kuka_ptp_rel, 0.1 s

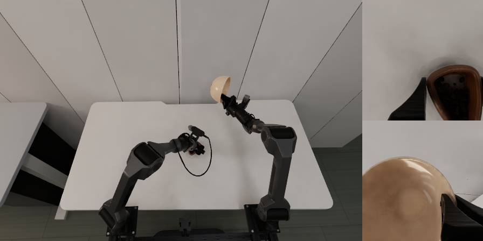R joints -4 131 -71 -35 -62 104, 560 -190 211, 87 49 4, 5 -2 -100, 5. L joints -52 133 -78 12 15 -18, 367 -38 28, 37 -26 -89, -60 -80 -1, 70. Camera -95 30 996, 55 0 -84, -2 -100 -2

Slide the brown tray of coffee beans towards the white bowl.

R: PTP_REL {A1 0.21, A2 -0.02, A3 -0.01, A4 -0.20, A5 -0.07, A6 0.15}
R: GRIP(0.0)
L: PTP_REL {A1 0.24, A2 0.54, A3 0.30, A4 1.38, A5 -0.73, A6 -1.25}
L: GRIP(29.0)
